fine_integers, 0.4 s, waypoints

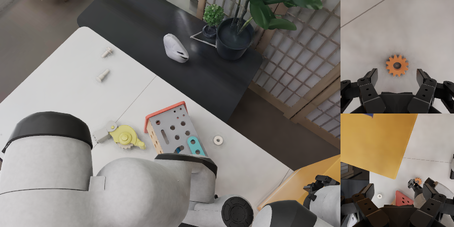R 329 -231 354, 8 0 -100, -100 -2 -8, 85. L 240 -116 60, 0 0 -100, -83 56 0, 67. Camera 160 0 1019, 28 18 -94, 54 -84 0
32877,-23099,35358,-21982,21618,-911,8496,23958,-11597,6025,14761,-27710,57,6724

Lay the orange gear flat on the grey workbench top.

32877,-23099,35358,-21982,21618,-911,8496,23938,-11601,2119,14804,-27724,71,6741
